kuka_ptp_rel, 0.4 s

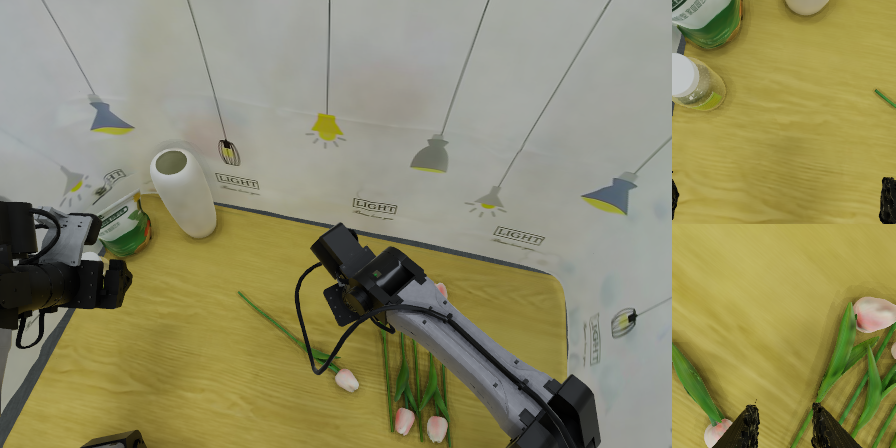R joints 45 104 93 -64 7 12, 293 -43 161, 27 9 -96, 51 -86 6, 28. L joints 15 69 82 -76 7 12, 257 359 270, 46 0 -89, 1 -100 0, 94. Camera 25 -14 895, 50 1 -87, 7 -100 2

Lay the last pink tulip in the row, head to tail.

R: PTP_REL {A1 7.49, A2 16.83, A3 15.95, A4 -3.15, A5 -2.58, A6 -5.78}
R: GRIP(27.9)
